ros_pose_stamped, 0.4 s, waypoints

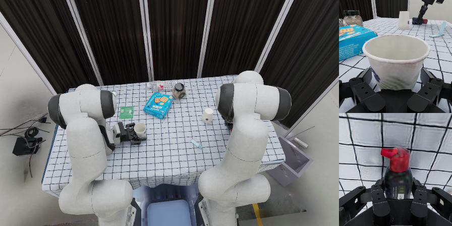R 448 -430 31, 34 3 -94, -7 100 0, 44. L 438 119 21, 28 -91 -30, -95 -30 0, 85. Camera -188 -7 1114, 57 -3 -82, -7 -100 -1
right_pose: {position: {x: 0.4482, y: -0.4302, z: 0.0305}, orientation: {x: -0.036, y: 0.984, z: 0.007, w: 0.175}}
right_gripper: {position: 0.0444}
left_pose: {position: {x: 0.4377, y: 0.1190, z: 0.0210}, orientation: {x: 0.650, y: -0.478, z: 0.475, w: 0.351}}
left_gripper: {position: 0.0846}

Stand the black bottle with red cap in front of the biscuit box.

right_pose: {position: {x: 0.4489, y: -0.4180, z: 0.1212}, orientation: {x: -0.028, y: 0.987, z: 0.014, w: 0.156}}
right_gripper: {position: 0.0046}
left_pose: {position: {x: 0.4376, y: 0.1188, z: 0.0209}, orientation: {x: 0.650, y: -0.478, z: 0.475, w: 0.352}}
